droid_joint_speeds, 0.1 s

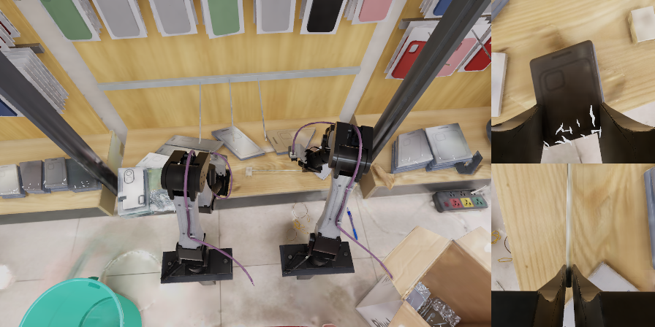R joints -15 127 67 -32 -37 -100, 357 -211 214, 13 59 -80, 99 -12 7, 6. L joints -8 115 18 57 8 5, 319 124 220, 73 -24 -64, -30 -95 2, 45. Camera -180 24 1282, 48 0 -88, -5 -100 -2

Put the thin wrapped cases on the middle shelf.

[0.00, -0.02, 0.00, 0.02, -0.03, 0.01, 1.00, 0.02, 0.50, 0.31, 0.20, 0.03, 0.00, 0.99]
